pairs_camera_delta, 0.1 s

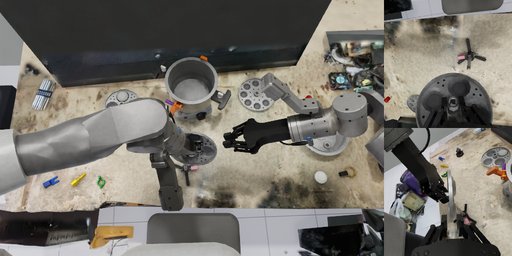R 84 29 638, -90 20 39, 14 -71 69, 16. L -2 61 671, 27 26 93, -96 8 26, 18. Camera 849, 0 -34 -94

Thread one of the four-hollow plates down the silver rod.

R: position x=+0 y=+0 z=+0 rotation rx=+0.0 ry=+0.1 rz=+0.0 grip=+1 | L: position x=+5 y=+12 z=+7 rotation rx=-9.5 ry=+3.6 rz=-9.3 grip=-18
